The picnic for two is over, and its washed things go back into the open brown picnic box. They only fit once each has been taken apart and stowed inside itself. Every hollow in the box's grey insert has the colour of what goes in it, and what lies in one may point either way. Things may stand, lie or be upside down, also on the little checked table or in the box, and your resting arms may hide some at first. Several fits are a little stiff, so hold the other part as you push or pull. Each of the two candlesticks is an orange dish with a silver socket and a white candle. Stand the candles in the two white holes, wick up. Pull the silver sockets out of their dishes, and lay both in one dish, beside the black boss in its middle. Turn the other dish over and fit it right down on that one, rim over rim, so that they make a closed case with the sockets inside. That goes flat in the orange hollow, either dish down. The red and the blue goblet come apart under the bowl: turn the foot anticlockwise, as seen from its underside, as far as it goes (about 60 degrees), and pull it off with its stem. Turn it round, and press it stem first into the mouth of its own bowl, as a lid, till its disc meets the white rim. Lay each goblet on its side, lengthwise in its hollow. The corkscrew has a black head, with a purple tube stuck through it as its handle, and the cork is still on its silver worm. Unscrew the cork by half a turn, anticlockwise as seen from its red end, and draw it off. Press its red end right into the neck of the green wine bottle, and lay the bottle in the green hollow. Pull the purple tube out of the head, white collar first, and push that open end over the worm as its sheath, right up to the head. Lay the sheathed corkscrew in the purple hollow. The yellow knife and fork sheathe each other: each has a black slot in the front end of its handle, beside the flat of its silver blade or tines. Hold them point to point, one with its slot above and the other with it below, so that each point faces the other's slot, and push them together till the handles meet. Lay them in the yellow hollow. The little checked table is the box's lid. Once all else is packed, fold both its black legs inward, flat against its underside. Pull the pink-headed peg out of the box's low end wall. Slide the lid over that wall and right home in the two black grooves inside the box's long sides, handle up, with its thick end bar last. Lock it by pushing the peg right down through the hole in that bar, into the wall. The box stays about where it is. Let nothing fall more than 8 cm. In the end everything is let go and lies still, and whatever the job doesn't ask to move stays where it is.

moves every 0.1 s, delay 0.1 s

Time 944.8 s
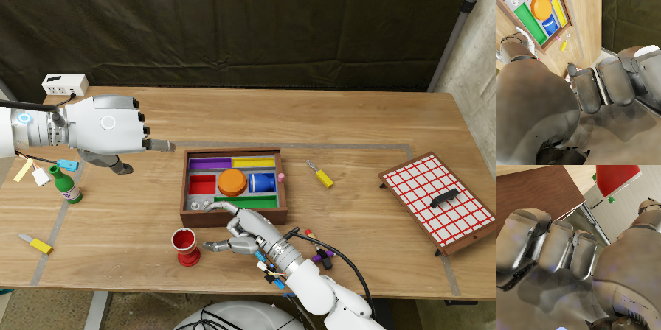C553 R480686346407536499501499400076e587656248 L457621353506586551589472536069e377609268

R495506496499500505500
R497504498
R497504499500500502500
R497503498500500503500
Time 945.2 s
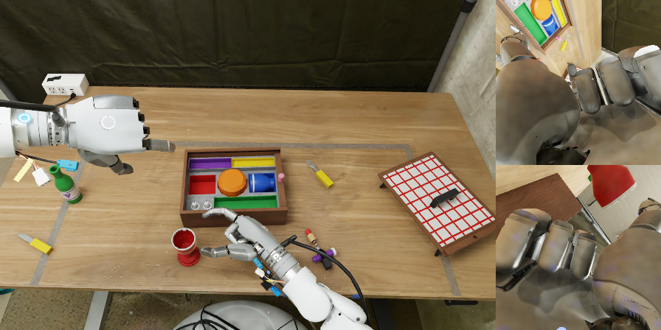C553 R479688345405531498501498400076e585658249 L457621353506586551589472536069e377609268

R496506497499499504500
R496505498499499503500
R498503501
hold
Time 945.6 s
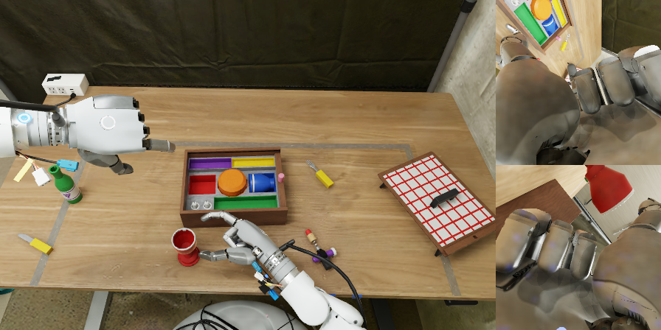C553 R478690343404527497502497400076e582659250 L457621353506586551589472536069e377609268

R499498501
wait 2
R490504500
R482508499
R484507498
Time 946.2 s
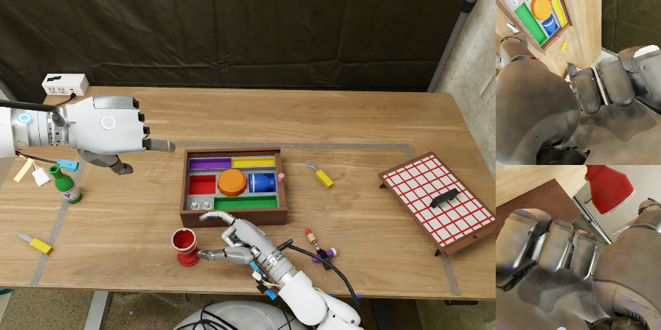C553 R476691344404527498502498400076e581659250 L457621353506586551589472536069e377609268

R487505499
R488506501
R487506499
R492504499
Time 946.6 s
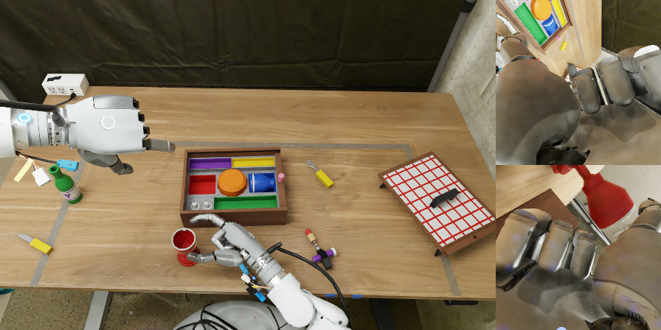C553 R471693343404526498502497400076e577661252 L457621353506586551589472536069e377609268

R494503500
R494504500
R493504499
R494503499
